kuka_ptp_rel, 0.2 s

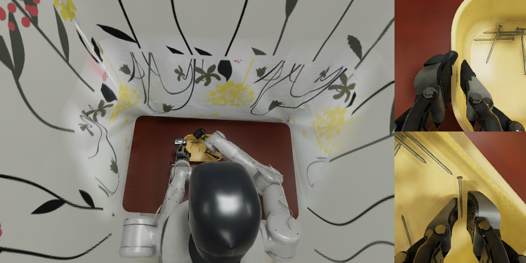R joints -33 -78 20 -65 -52 7 72, 487 -47 14, 26 1 -97, 70 -70 18, 10. L joints 91 -96 -72 -100 100 16 -45, 443 125 50, 74 2 -68, 0 -100 -3, 3. Camera 63 53 1332, 36 -1 -93, 0 -100 1

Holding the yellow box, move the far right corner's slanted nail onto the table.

R: PTP_REL {A1 -0.04, A2 0.06, A3 -0.01, A4 0.02, A5 0.00, A6 -0.01, A7 -0.28}
R: GRIP(9.1)
L: GRIP(0.0)
